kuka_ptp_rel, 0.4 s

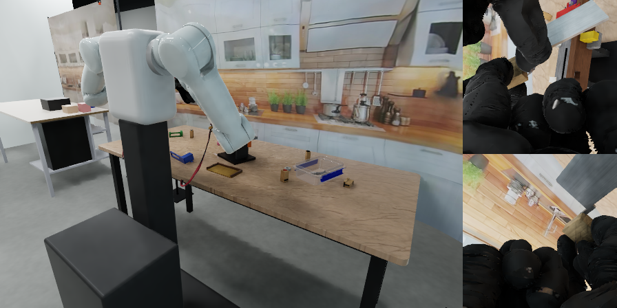R joints -66 -74 33 -128 -105 9 59, 406 82 337, 42 28 -86, -82 -30 -50, 23, tips -9 -130 193, -8 -164 190, 6 -121 123, 17 -127 123, 27 -118 106. L joints 76 -34 -64 -139 -101 39 59, 413 87 335, 57 -82 1, 43 29 -85, 13, tips 1 123 193, -8 151 197, 3 115 136, 20 117 137, 34 114 113. Camera -528 -766 485, 75 57 -34, 60 -80 0

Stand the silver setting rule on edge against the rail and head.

R: GRIP(0.0)
L: PTP_REL {A1 -0.73, A2 -0.78, A3 0.57, A4 0.38, A5 -0.03, A6 0.34, A7 0.53}
L: GRIP(15.9)
